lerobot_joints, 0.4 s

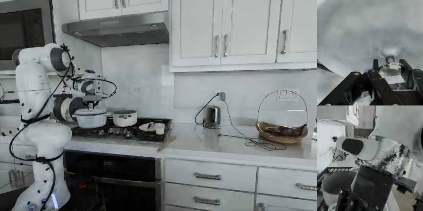R joints 37 -4 24 -124 26 146 -43, 274 573 196, 3 52 -85, -100 8 2, 34. Camera 79 -820 398, 52 84 -14, 85 -53 -1
{"j1.pos": 37.1, "j2.pos": -4.0, "j3.pos": 24.2, "j4.pos": -123.8, "j5.pos": 26.0, "j6.pos": 146.2, "j7.pos": -43.1, "grip.pos": 39}

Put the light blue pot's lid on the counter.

{"j1.pos": 36.4, "j2.pos": -5.7, "j3.pos": 23.9, "j4.pos": -121.5, "j5.pos": 25.8, "j6.pos": 144.1, "j7.pos": -42.6, "grip.pos": 0}
